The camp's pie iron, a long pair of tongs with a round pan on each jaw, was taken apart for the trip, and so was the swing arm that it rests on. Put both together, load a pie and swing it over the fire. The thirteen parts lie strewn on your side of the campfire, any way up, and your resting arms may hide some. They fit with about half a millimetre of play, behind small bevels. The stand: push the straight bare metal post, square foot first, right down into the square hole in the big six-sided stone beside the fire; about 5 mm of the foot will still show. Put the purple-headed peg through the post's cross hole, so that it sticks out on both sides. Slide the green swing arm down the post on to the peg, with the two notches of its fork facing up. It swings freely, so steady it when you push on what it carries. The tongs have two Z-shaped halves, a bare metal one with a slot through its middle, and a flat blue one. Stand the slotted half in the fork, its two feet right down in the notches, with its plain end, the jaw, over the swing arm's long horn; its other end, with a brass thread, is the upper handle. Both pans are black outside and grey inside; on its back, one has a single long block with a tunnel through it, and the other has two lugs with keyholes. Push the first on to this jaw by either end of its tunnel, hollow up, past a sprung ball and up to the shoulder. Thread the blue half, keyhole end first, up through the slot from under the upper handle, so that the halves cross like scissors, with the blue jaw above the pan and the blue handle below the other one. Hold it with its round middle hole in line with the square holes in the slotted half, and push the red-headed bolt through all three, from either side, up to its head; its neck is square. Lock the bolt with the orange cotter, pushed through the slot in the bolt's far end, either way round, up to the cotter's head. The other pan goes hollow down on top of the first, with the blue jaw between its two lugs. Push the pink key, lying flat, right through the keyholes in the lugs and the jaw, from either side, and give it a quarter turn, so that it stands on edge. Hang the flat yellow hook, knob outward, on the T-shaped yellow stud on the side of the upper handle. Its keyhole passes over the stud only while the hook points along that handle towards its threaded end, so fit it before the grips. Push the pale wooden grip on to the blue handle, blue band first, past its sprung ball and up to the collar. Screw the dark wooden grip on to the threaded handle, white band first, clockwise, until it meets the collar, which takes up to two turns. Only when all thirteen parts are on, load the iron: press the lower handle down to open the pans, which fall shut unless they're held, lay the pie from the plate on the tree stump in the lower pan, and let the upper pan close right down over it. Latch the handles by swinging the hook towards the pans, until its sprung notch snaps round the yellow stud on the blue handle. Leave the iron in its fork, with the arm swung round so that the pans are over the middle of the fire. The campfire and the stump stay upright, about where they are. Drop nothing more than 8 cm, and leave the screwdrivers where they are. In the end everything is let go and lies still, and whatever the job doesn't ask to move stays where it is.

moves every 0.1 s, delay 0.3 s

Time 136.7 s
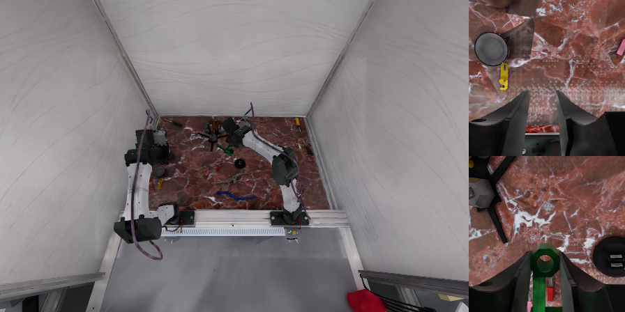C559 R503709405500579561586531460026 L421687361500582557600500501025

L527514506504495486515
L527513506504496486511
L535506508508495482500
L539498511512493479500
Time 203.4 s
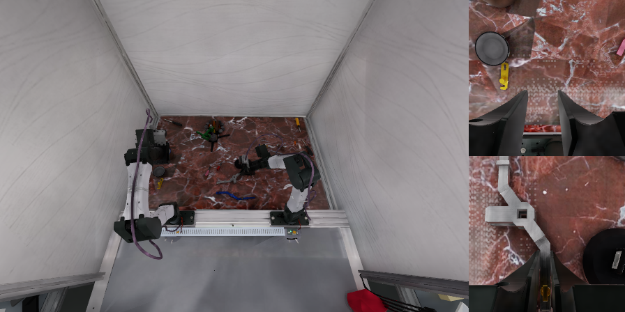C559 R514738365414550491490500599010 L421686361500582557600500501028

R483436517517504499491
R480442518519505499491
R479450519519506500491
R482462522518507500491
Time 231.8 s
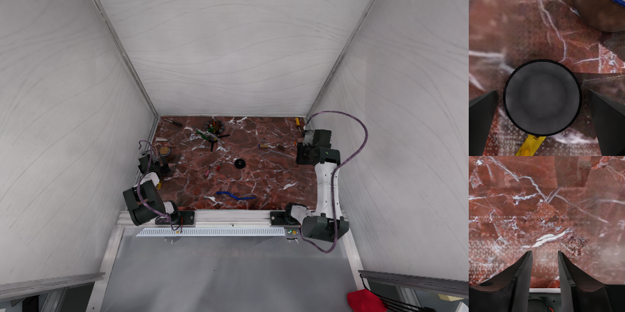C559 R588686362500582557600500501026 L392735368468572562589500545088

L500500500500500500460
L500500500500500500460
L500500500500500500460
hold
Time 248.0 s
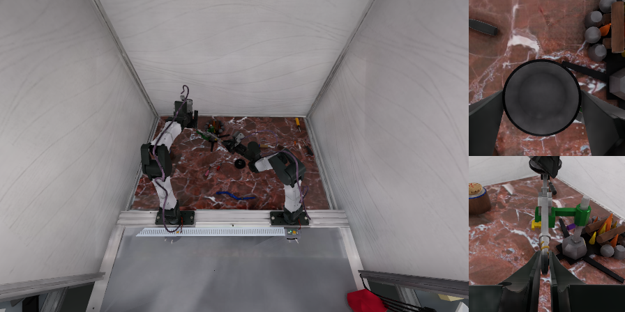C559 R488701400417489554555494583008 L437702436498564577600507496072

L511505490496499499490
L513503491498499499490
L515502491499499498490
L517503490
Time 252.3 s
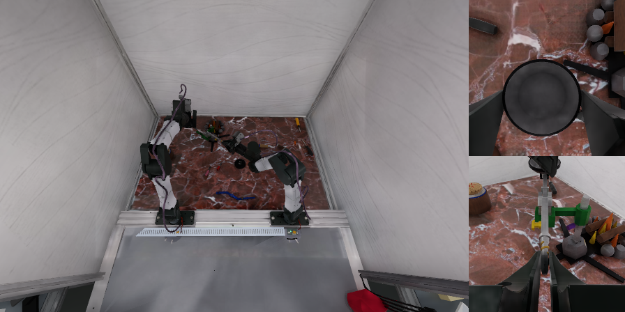C559 R488701400417489554555494583008 L435702436500566575600505495072

L502497500
L502498499
L501498498
L501498498
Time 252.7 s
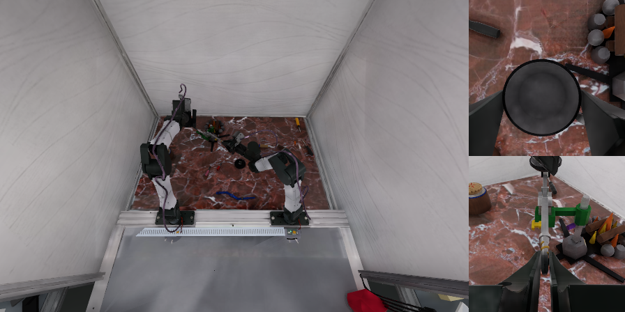C559 R488701400417489554555494583008 L435701437499564576600506496072

L500499498
L500499498
L500499498
L500499498
hold
L502499497
L505499495500499500490
L507499493
L507500492
L505499493
L502498495
L499497496
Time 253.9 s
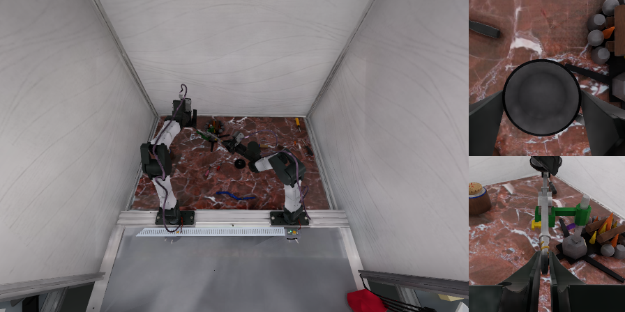C559 R488701400417489554555494583008 L436702437499564576600507496072

L499498496
L499498496
L499499497
hold
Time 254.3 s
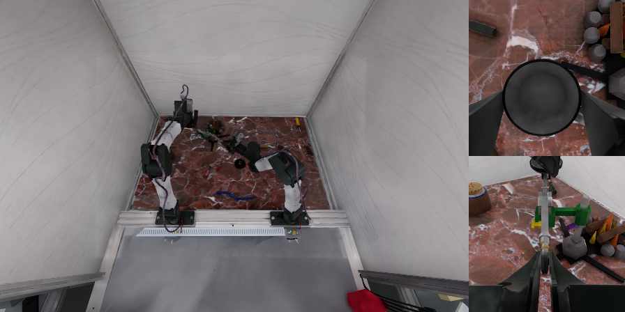C559 R488701400417489554555494583008 L437702436499564576600507495072

hold
hold
hold
hold
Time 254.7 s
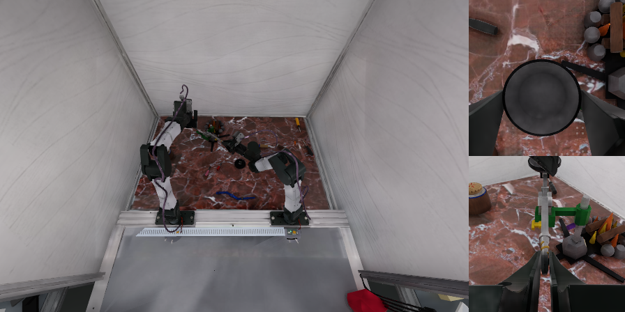C559 R488701400417489554555494583008 L437701435499564577600506496072

hold
L503501499
L506503498
L506503498
L508502496
L510502495
L511502495
L512503494
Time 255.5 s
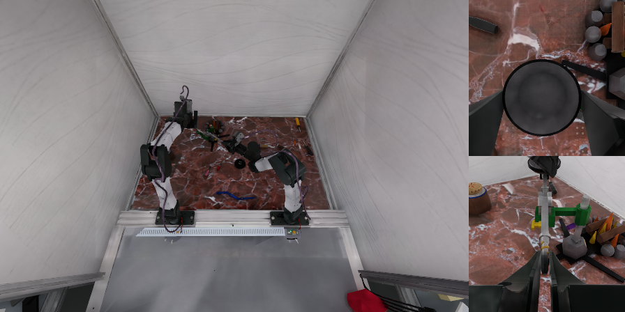C559 R488701400417489554555494583008 L437702435498564577600507497072

L511504494
L509504494
L511505494
L512506493
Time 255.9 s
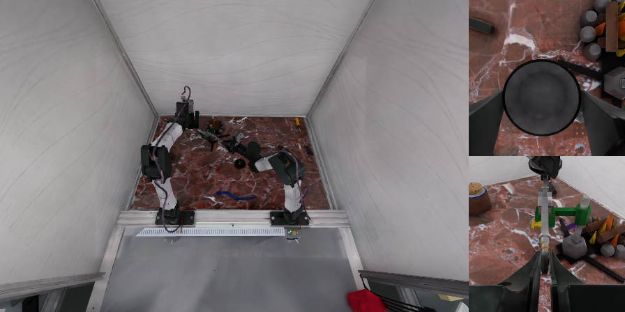C559 R488701400417489554555494583008 L439701434498563578600507497072

L511506494
L513507493497501499490
L513507493497501499490
L512507494497502499490
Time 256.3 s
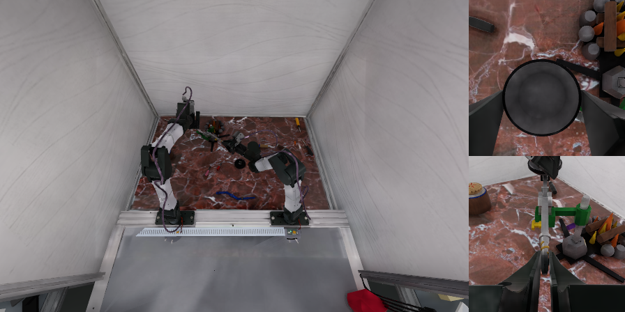C559 R488701400417489554555494583008 L440701433497563578600508498072

L511507494497502499490
L509506495497502499490
L509507496497502499490
L509506496497502498490
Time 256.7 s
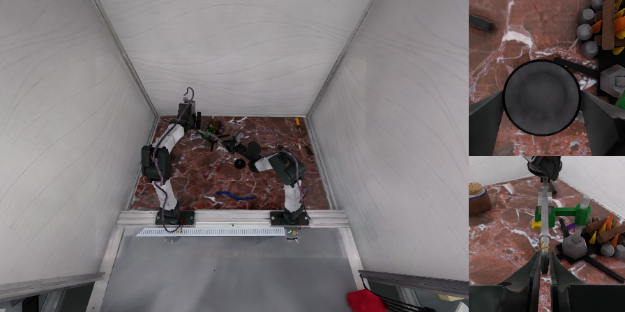C559 R488701400417489554555494583008 L441701432495562578600508499072

L508506496497502498490
L508506496497502498490
L507506496498502499490
L506506496498502499490
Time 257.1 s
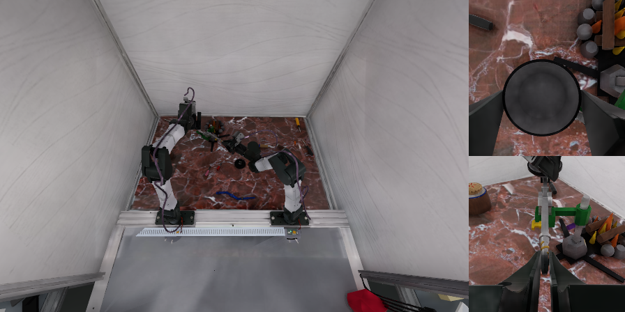C559 R488701400417489554555494583008 L441701432495562578600509499072

L505506497498502499490
L503505498
L502505499
L502504499
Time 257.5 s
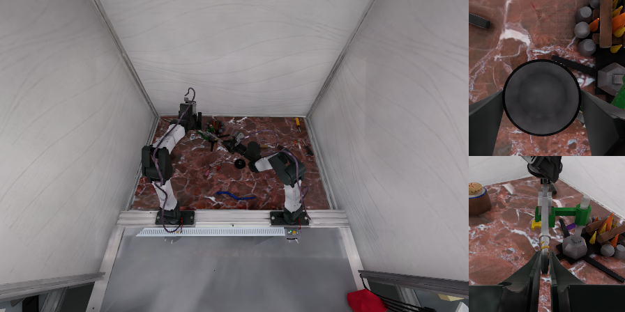C559 R488701400417489554555494583008 L442701432496563578600508499072

L502504499
L502504499
L501504499
L501504499
L501504500
L501504500
L501503500
L500503500
L500503500
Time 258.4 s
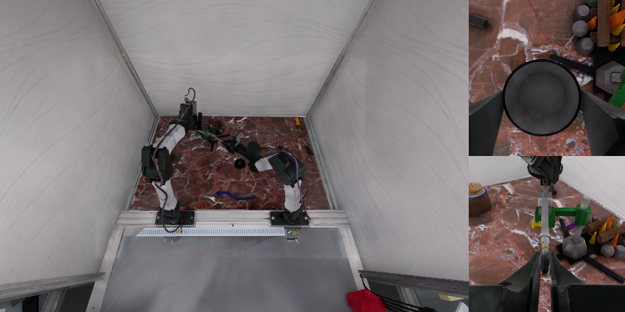C559 R488701400417489554555494583008 L443701431496563577600508498072

L500502500
L499502500
L499502501
L500499501500500500514
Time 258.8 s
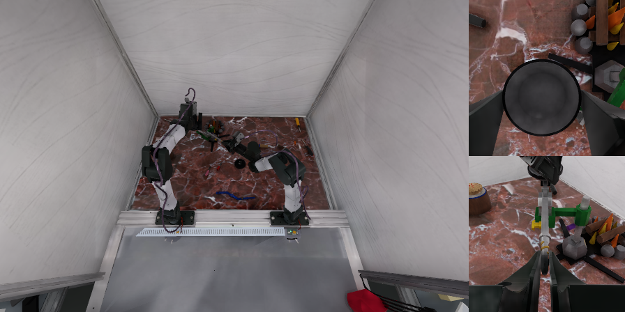C559 R488701400417489554555494583008 L443702431497564577600507497072

L500496501500500500505
L500493501500500500505
L496490502
L496490502
L495490502
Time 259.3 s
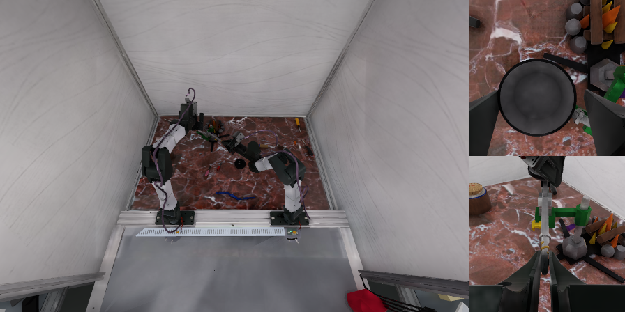C559 R488700400417489554555494583008 L445702431500564577600505496078

L495494503501498502500
L494497503501498502500
L494500504500498503500
L494503504500498503500
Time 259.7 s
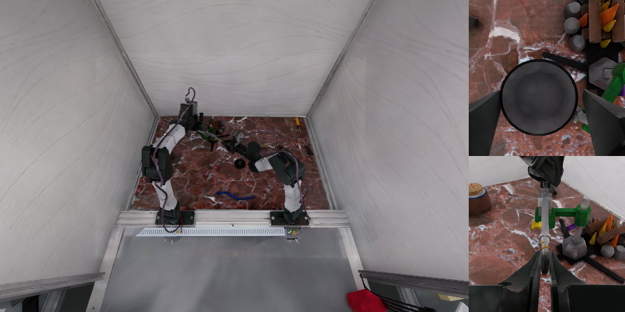C559 R488700400417489554555494583008 L445701431500565576600505495078

L494506504500498503500
L494508504499498503500
L494511504499497503500
L494514504499497503500
L493516504499497503500
L494514504499498503500
L496510502499498503500
L497507501500498503500
L497504500500498503500
L499505499500498503500
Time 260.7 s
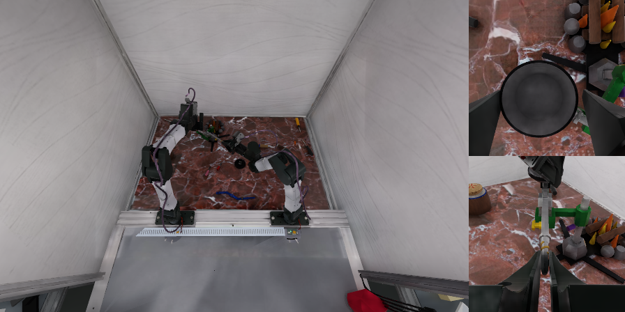C559 R488700400417489554555494583008 L445702431500564577600505495078

L501505497500498503500
L503505496500498503500
L505505495500498503500
L507504493499498502500
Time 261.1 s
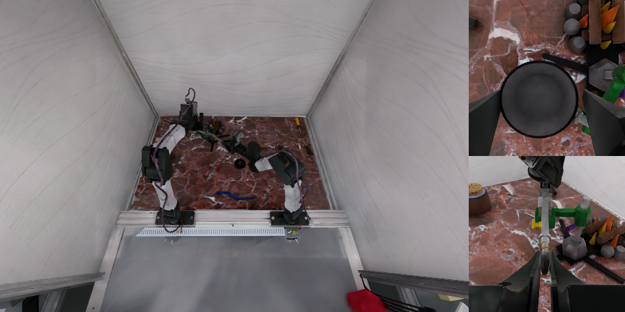C559 R488700400417489554555494583008 L445702431500564577600505496078

L509504491
L511504490
L511504490
L510503491
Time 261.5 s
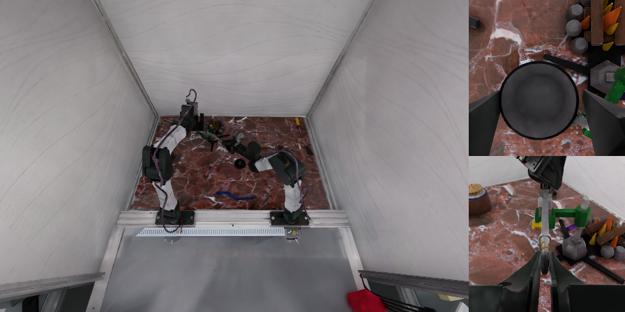C559 R488700400417488554555494583008 L445703431498563578600506497078

R500502500 L508502491
R500502500 L507501491
R500502500 L507500491
R500502500 L506499492
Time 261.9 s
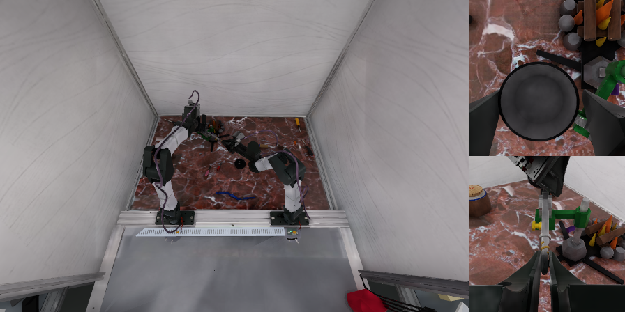C559 R488700400417488554555494583008 L448704430499564577600506497078

R500502500 L506499492
R500502500 L506499492
R500502500 L506499492
R500502500 L506498492
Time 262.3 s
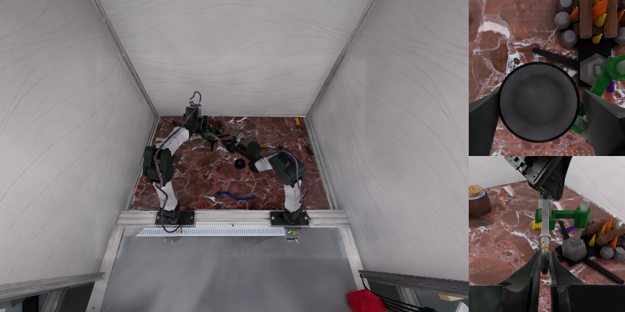C559 R488700400417488554555494583008 L450704429499564577600506497078

R500502500 L506498492
R500502500 L506499492
R500502500 L506499492
R500502500 L506499492
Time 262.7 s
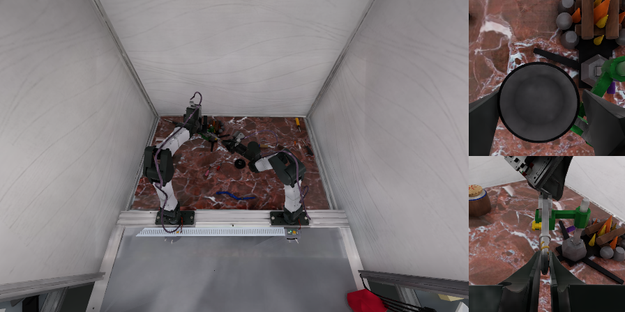C559 R488700400417488554555494583008 L450704429497563578600507498078

R499502500 L506499492
R499502500 L504498497499501500510
R499502500 L502497502500502500510
R499502500 L500497505500502500507
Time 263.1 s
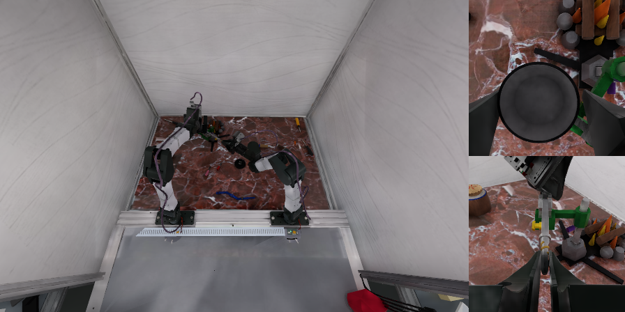C559 R488700400417488554555493583008 L450704429497563578600507499078

L498498507
L497499508
L496499508
L495500508
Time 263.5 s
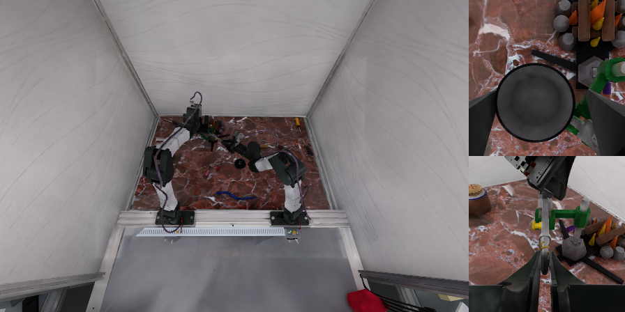C559 R488700400417488554555493583008 L451704429498562578600506498087

L495502505
L496504502499499502500
L496505499
L496506498499498502500
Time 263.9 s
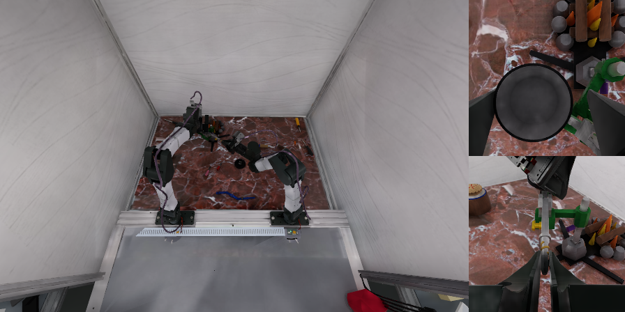C559 R488700400417488554555494583008 L451703429499562578600505497088

L496506499499498502500
L496505498498498502500
L496504499498499502500
L496504499499499502500
L496504499499498502500
L496504499
L496504499
L496504499
L496504499
L497504499
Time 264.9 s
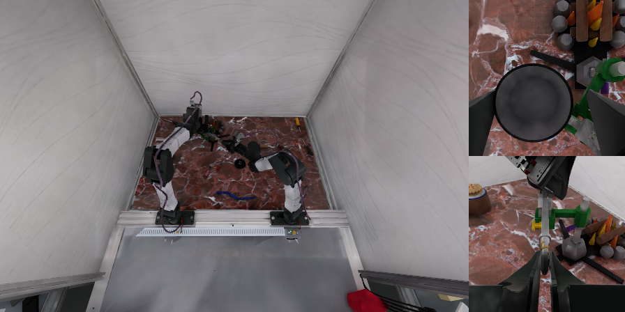C559 R488700400417489554555494583008 L451703429499562578600505497088

L497504499
L498504499
L498504499
L498504499
L498504499
L498503499
L498503499
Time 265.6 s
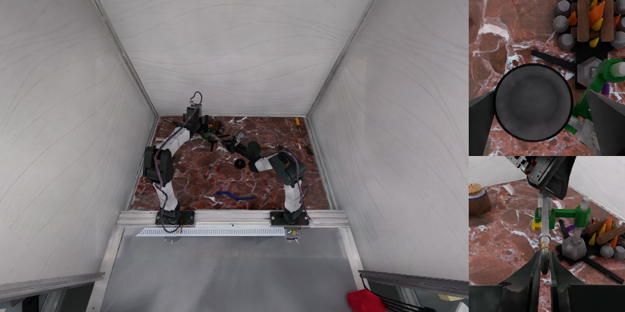C559 R488700400417489554555494583008 L451703429498562578600506498088

L498503499
L499503499
L499503499
L499503499
L499503499
L499503499
L499503499
L499503499
L499501491497500501500
L499498483496500501500
L499495478496500501500
L500491473496501501500
L502487472496502501500
L503482473497503500500
L503483480498503499500
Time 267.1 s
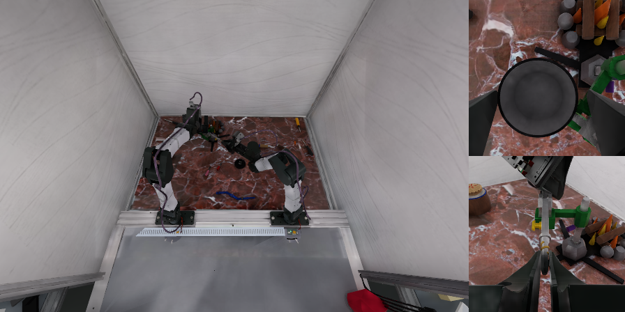C559 R488700400417489554555493583008 L450704427495563578600507501088

L503485488500503499500
L503488493
L503488496501502498500
L503488496501502498500
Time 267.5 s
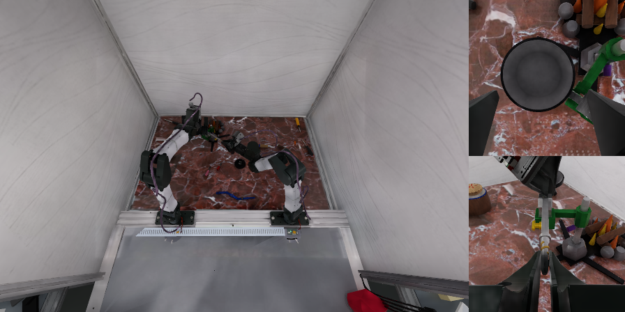C559 R488700400417489554555493583008 L450701422495564577600508500087

L503488496501502498500
L503488496501502498500
L503488496501502498500
L503489496501502498500
L503489497501502498500
L503491500502502499500
L503492503503501499500
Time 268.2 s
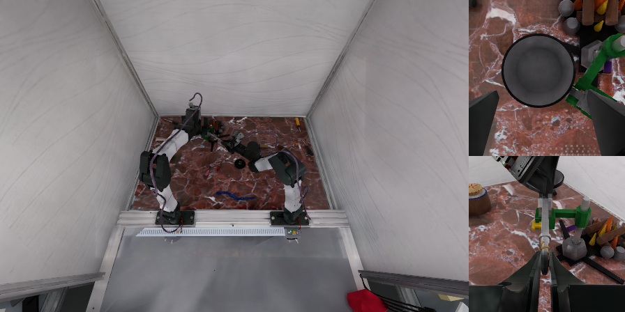C559 R488700400417489554555493583008 L450701421495564576600508500087

L503492504503501499500
L503492504503501499500
L503493504503501499500
L503493504503501499500
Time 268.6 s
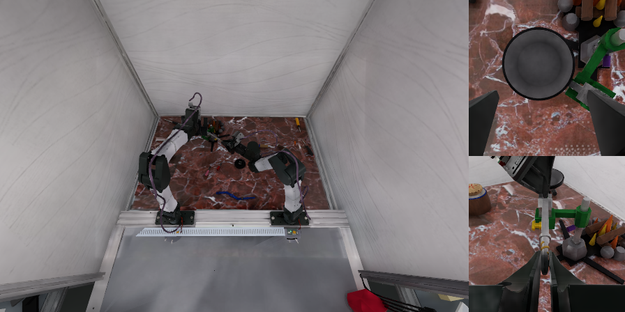C559 R488700400417489554555493583008 L450700420495565576600508499087

L502493504
L502494504
L501495504
L501495504
L500496504
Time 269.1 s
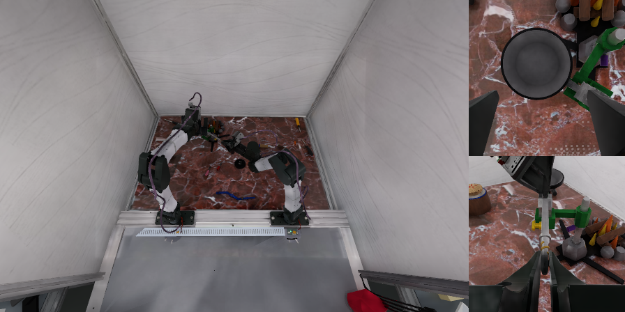C559 R488700400417489554555493583008 L450699420497565576600507498087

L500496503
L498497503
L496498502
L496498502
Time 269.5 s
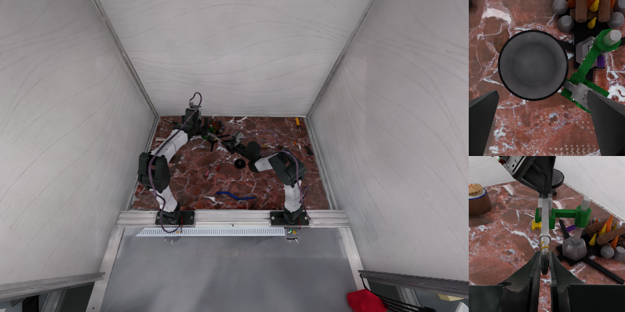C559 R488700400417489554555493583008 L451699420498564577600507497087

L496498502
L496498502
R500500500500500500516 L496498502
R500500500500500500516 L497498501
R500500500500500500515 L499498501
R501490500503500502500
R501479501506500504500
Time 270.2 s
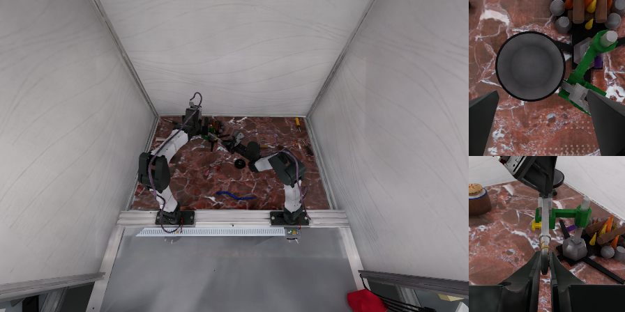C559 R488703400416492554554495584021 L452698421498563577600506497087

R501478501506500504500
R501478501506500504500
R501479501506501504500
R501481501505501503500
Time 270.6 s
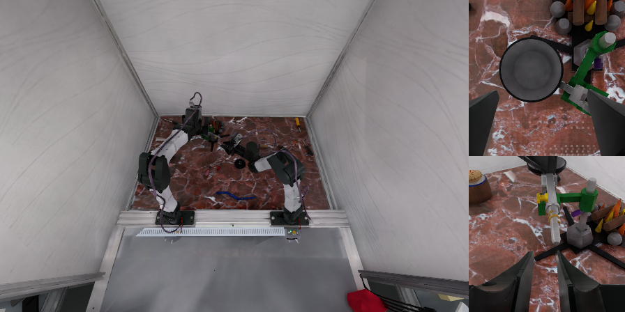C559 R488706400416495554554497584023 L452698421498563577600506497087

R501484501504501503500
R501488501503501502500
R501494501
hold
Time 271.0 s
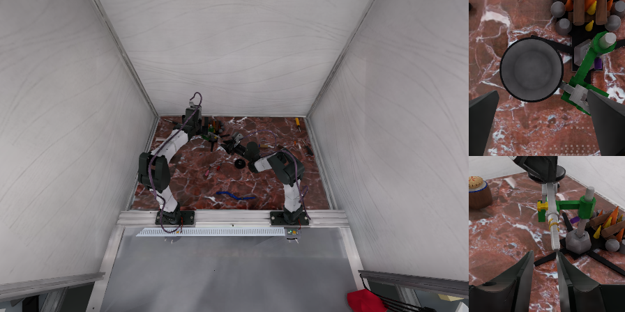C559 R488703400416491554554495584023 L452698421498563577600506497087

R501503501
R500503501
R501503501
R500503501
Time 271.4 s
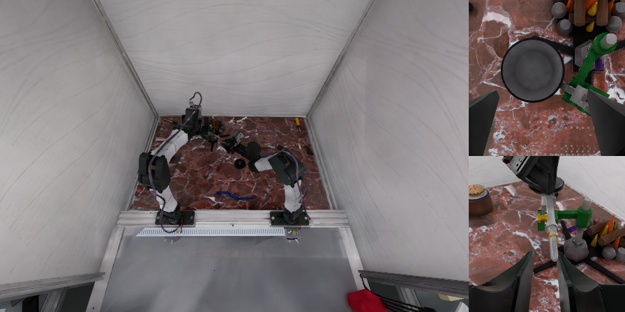C559 R488700400416488553554494584023 L452698421498563578600507497087

R500503501
R500503500
R500503500
R500503500
R500503500
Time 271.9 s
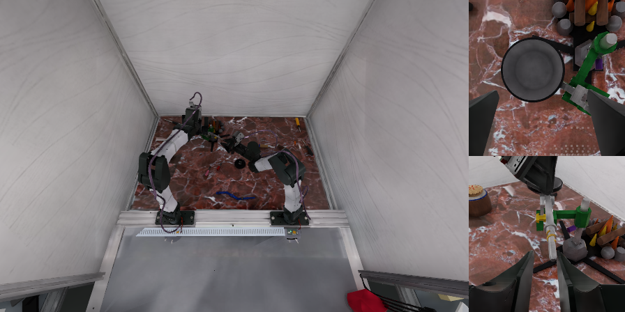C559 R488700400417488554555494583023 L451698421498563577600507497087

R500503500
R500502500
R500502500
R500502500
R499502500
R500502500
R500502500
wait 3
R511500492501499500500 L504497486498503499460
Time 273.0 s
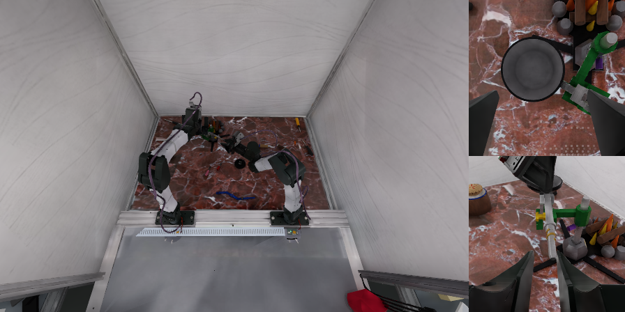C559 R488700400417489554555494583023 L451698421498563577600507497087

R522499484 L508494472496505499460
R521498485 L508495473496505499468
R524490486502499501500 L514500465496509500494
R528486491501501501500 L518511459494513502500
R527491491 L517522461492513503500
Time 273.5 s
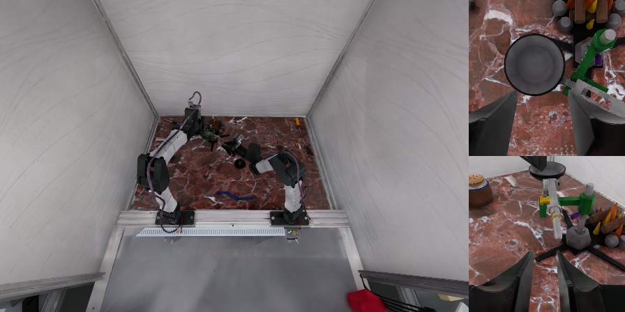C559 R490705397416493554554496584023 L451695418498563578600507497048

R533491490497506499500 L522523461493516503500
R536492490494509498500 L527522463496519502500
R540496489491510497500 L528524464496520501500
R540495493491512497500 L532523464497522501500
